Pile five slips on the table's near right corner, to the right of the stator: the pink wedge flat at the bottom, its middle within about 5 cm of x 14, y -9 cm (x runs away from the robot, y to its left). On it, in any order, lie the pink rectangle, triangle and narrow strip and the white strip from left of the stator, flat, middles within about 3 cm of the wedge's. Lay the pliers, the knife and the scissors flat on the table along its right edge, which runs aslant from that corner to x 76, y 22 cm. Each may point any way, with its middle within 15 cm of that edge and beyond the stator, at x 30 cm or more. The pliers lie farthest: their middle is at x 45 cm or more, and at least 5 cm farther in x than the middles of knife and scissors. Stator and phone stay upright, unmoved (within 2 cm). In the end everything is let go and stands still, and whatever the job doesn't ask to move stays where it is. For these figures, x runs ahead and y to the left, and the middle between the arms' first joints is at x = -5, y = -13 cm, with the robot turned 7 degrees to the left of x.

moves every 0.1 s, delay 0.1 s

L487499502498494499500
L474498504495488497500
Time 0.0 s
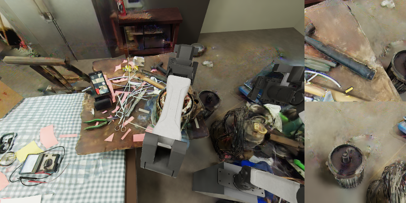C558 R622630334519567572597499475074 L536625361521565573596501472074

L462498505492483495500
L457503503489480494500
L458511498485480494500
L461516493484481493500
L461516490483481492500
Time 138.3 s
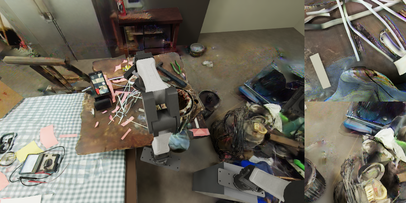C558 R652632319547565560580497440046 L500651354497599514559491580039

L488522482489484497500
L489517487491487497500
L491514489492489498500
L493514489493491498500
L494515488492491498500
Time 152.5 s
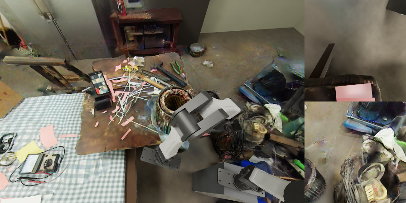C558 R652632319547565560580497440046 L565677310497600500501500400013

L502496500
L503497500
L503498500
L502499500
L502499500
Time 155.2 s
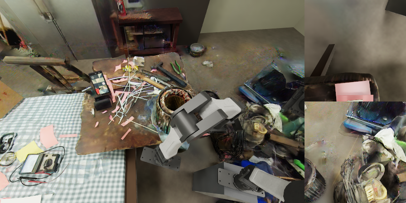C558 R652632319547565560580497440046 L567673310499600500501500400024

L499461493500502496500
L494458488500503495500
L490459485499503496500
L486461484499503495500
L485463483499503495500
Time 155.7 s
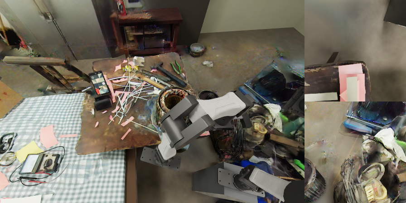C558 R652632319547565560580497440046 L566655307511599503499503400024

L483464483499504493513
L482464483500504492513
L480464485500504490506
L479465487501503490500
L477466490502502489500
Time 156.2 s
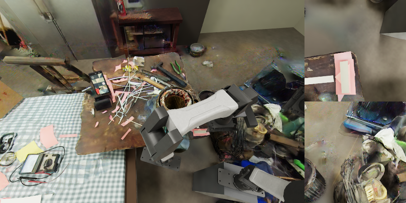C558 R652632319547565560580497440046 L560639301528596505495506400037

L476468494503500489500
L473470499504498489500
L472471502505497489500
L470473505507495490500
L468476506508494491500
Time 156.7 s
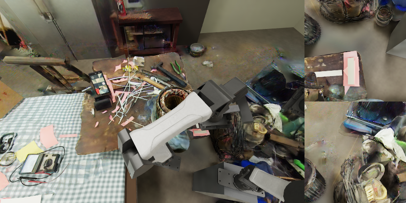C558 R652632319547565560580497440046 L551626302545588514502515401037

L466479508509492494500
L464482510509491496500
L463487511509489499500
L461490511509487501500
L460494509508486504500
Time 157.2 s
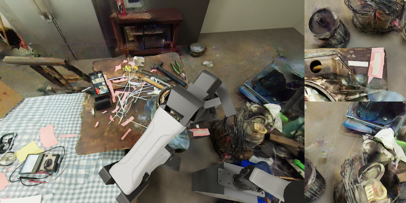C558 R652632319547565560580497440046 L535616306548579538525530408037

L459496508508485506500
L458501508506484509500
L456504508504483511500
L456509511500482514500
L456513512497482515500
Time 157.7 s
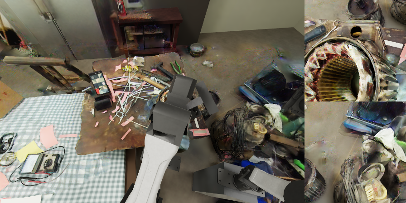C558 R652632319547565560580497440046 L518615310529576558546541422037

L457517513493484515500
L456523514490485515500
L457527514486486514500
L458529513485488512500
L458527513485489510500
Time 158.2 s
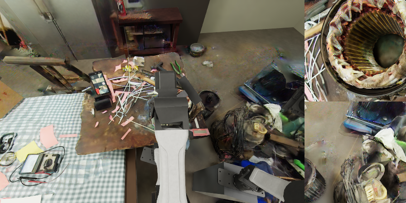C558 R652632319547565560580497440046 L502621313505585552558540429037

L457527512486490509500
L458528511486492507500
L458530508486493506500
L459531505486493505500
L459532503486494504500
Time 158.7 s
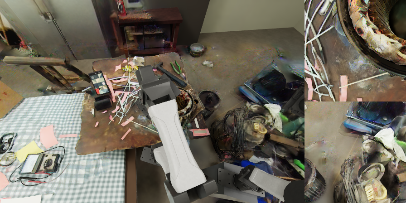C558 R652632319547565560580497440046 L487631316493593536567531432037

L460532499486494502500
L460534497486494501500
L462536494486495500500
L464537492486496499500
L466538488486496498500
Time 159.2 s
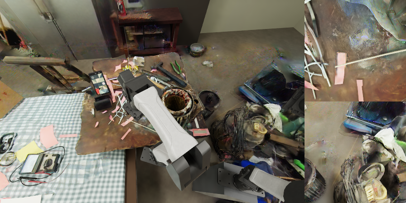C558 R652632319547565560580497440046 L474642313492598519574519436037

L468538486487496497500
L477529489490498498500
L481527489491499498500
L483525489492499498500
L484528487491498496500
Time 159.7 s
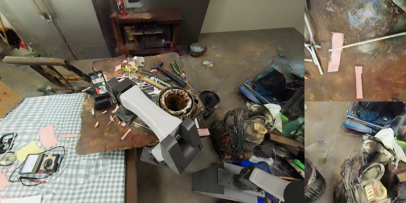C558 R652632319547565560580497440046 L466650309495599510578510438037

L487524488492499497500
L490522490493500497500
L492520490494500498500
L493520489494499497500
L494519489494499497500
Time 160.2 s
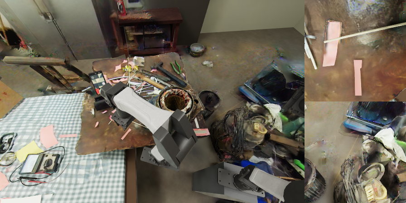C558 R652632319547565560580497440046 L463654307497600505579505439037

L494518490494499497500
L495518490494499497500
L495519489494499497500
L496517490494499497500
L497515492495500498500
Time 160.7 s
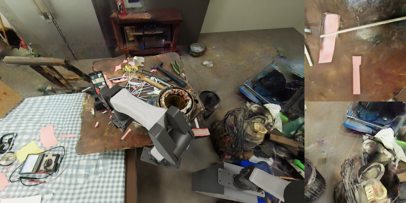C558 R652632319547565560580497440046 L462657305499600503580502440037

L498512493496500498500
L499511494496500498500
L500511493496500498500
L500511494496500498500
L500510495496500498500
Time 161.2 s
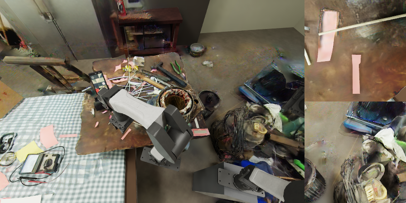C558 R652632319547565560580497440046 L462658304500600501580501440037

L499506497
L499502499
hold
hold
hold
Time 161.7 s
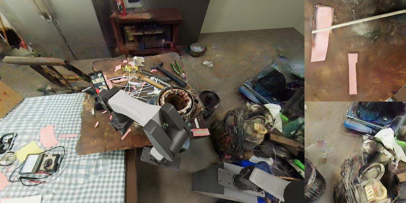C558 R652632319547565560580497440046 L461660304501600499580499440037

L503512507
L506524515
L507534517
L505534518
L501527515503497503500
L497521513504497503500
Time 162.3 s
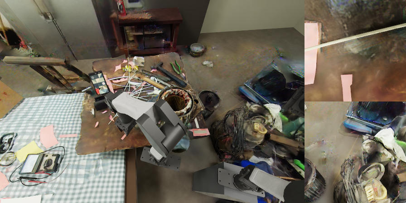C558 R652632319547565560580497440046 L465672307503600496579495439037

L496517510504498503500
L497515508503498502500
L498513507
L499511506
L499510505
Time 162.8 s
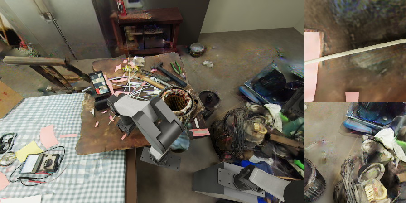C558 R652632319547565560580497440046 L464678308501600498580498439037

L500509505
L500510504
L501508504
L501506504
L501502504
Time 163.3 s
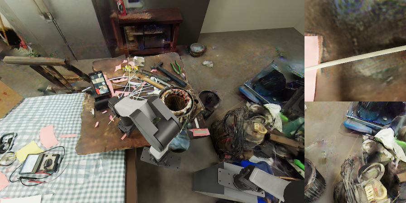C558 R652632319547565560580497440046 L464681308501600498580498440037

L501501504
L501502504
L501502504
L501501504
L500501503
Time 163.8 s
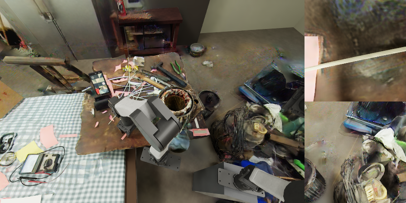C558 R652632319547565560580497440046 L464681308500600498580499440037

L500501503
L500501503
L500501503
L500501503
L500501503
L500501503501501500495
L500501503501501500495
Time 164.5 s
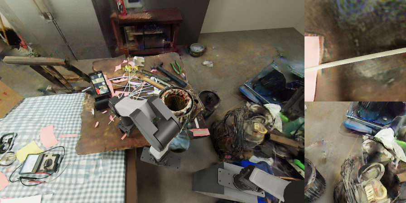C558 R652632319547565560580497440046 L463681308499600498580500441032

L501501502501501499495
L503501500500501498495
L503501500500500498495
L502501500500500499495
L502501500500500499495
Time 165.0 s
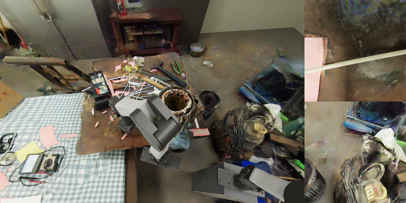C558 R652632319547565560580497440046 L463681308499600498580500440026

L502501500500500499495
L501501499500500499495
L501501499500500499495
L501501499500500499495
L500501499500500499495
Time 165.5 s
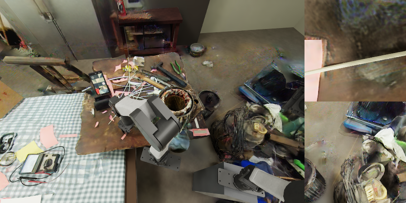C558 R652632319547565560580497440046 L464681309500600499580499440014

L500501499500500500495
L500492500500500500495
L500483501501499500495
L502469504503498502495
L502456506505496504495
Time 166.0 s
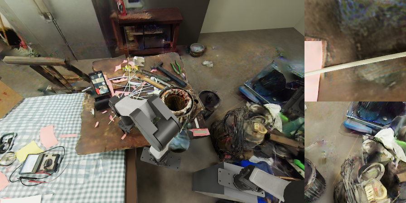C558 R652632319547565560580497440046 L464680309501600500580499440012

L504446506506494507507
L507444503506493507500
L513447499506492506500
L517449495506492505500
L520450493507491504500
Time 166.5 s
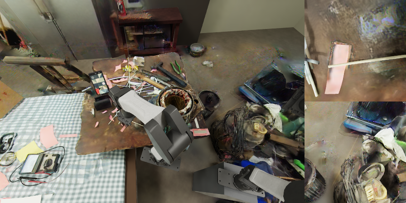C558 R652632319547565560580497440046 L467661315492599513582514445012

L522450493507491504500
L524451492508491504500
L527453490509492503500
L529455487509492503500
L530457485510493502500
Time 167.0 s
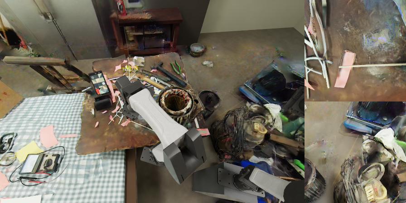C558 R652632319547565560580497440046 L475646317487596526584525451012

L532460484510494501500
L533462482510494500500
L535464480511496499500
L536466479511497498500
L536469477511499497500
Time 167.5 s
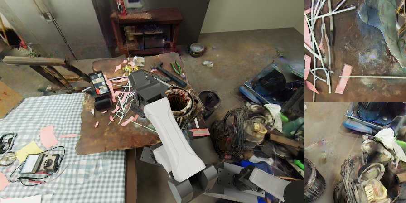C558 R652632319547565560580497440046 L489632316487588545583534456012

L537471476511501495500
L537474474511503494500
L538476472510504492500
L538480471509507490500
L537483470507509489500
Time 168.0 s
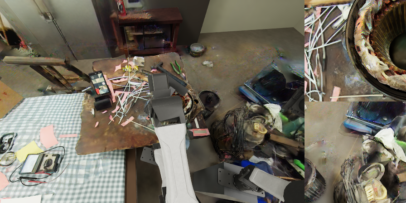C558 R652632319547565560580497440046 L504623312501580560579536450012

L535488469504512488500
L534491470501513488500
L530496472497513489500
L528499474494514490500
L522503477491510493500
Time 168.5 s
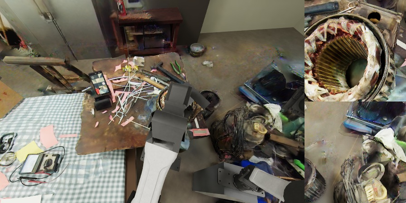C558 R652632319547565560580497440046 L523620304534577554564523427012

L522506480488511496500
L525511482485513500500
L525514486484511503500
L526518488484511507500
L526521490485511509500
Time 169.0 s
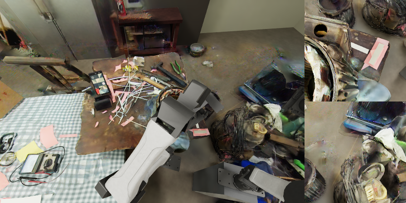C558 R652632319547565560580497440046 L537625299543586528543508410012

L526523495488510512500
L527523499490509512500
L526523503494508513500
L526523507496508513500
L523523510499508512500
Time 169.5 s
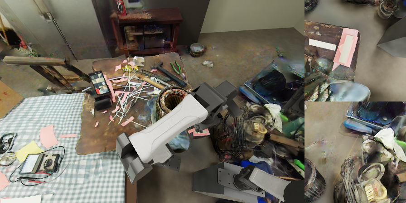C558 R652632319547565560580497440046 L550637298528596505526498403012

L522524514500507512500
L520526517502508511500
L519527518503509511500
L517528520504509510500
L515529521504509510500
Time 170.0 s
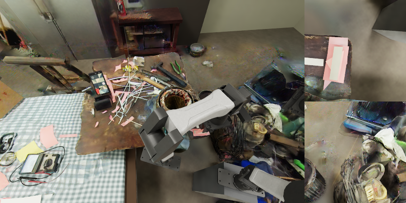C558 R652632319547565560580497440046 L561650301513599498515496401012

L513530521504509509500
L511531521504509509500
L508532519504508508500
L505530518504507507500
L502522515505505505500
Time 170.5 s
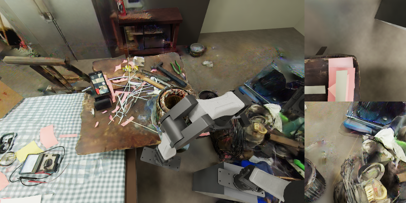C558 R652632319547565560580497440046 L566664306503600495507495400012

L500517513505504504500
L499514512505504503500
L497513511505503503500
L496511509504503504500
L496507509504502503500
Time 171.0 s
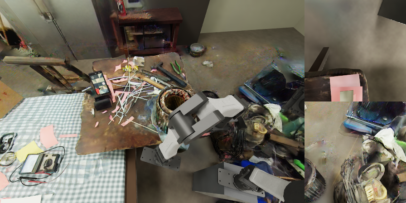C558 R652632319547565560580497440046 L567672308501600496503496400012

L495505508504502503500
L494504507504501503500
L493505506504501503500
L493505506504501503500
L493505506504501503500
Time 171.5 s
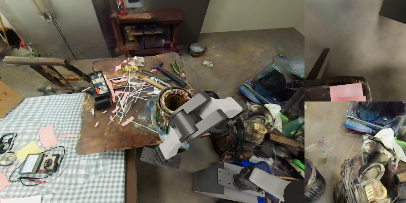C558 R652632319547565560580497440046 L568675308501600496502496400012

L493501506504501503500
L493499506504500503500
L493497506503500503500
L493496506503500504500
L492496505503500504500
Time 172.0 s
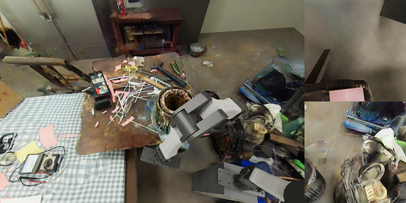C558 R652632319547565560580497440046 L568677308501600497501497400012

L492496505503500504500
L493495505503500503500
L495495504502500502500
L497496502
L499496501
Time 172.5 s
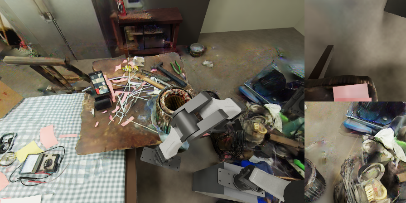C558 R652632319547565560580497440046 L566676309497600499501499400012

L501497501
L502497501
L503497501
L503497501
L503497501
L503497501
L503498501
L502499500
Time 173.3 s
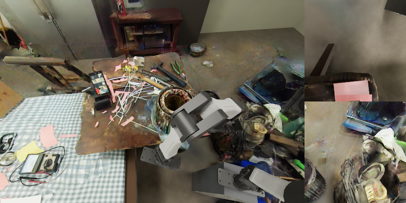C558 R652632319547565560580497440046 L566676310498600500501500400012

hold
hold
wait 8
L500500500500500500514
L500500500500500500512
L500500500500500500507
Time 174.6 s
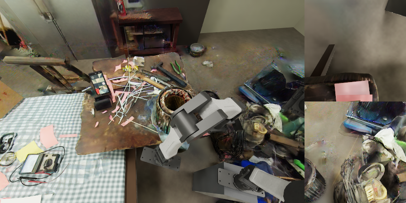C558 R652632319547565560580497440046 L566676310498600500501500400028

hold
hold
hold
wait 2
L501491500
L502482501
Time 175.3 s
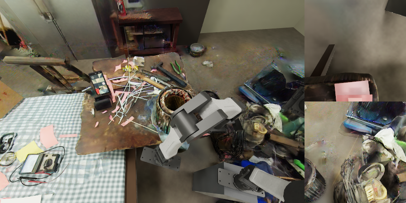C558 R652632319547565560580497440046 L566675310498600500501500400023

L505470502
L506463501
L505460500500500501531
L502461498499500503531
L500462495498500504519
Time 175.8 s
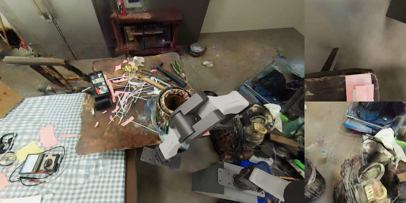C558 R652632319547565560580497440046 L571661312502600502501502400057

L500462493498500504500
L500466492497500505500
L499469492497499506500
L497483492497499507500
L494498493496499507500
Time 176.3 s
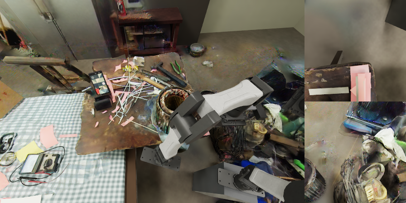C558 R652632319547565560580497440046 L574644312504600503500503400055

L493508493496499508500
L495510495497499507500
L498510497498499505500
L499510497498499504500
L500508498498499504500
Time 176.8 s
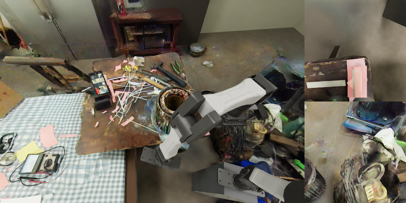C558 R652632319547565560580497440046 L572645311500600501500501400055

L499506498499499503500
L499504499
hold
hold
hold
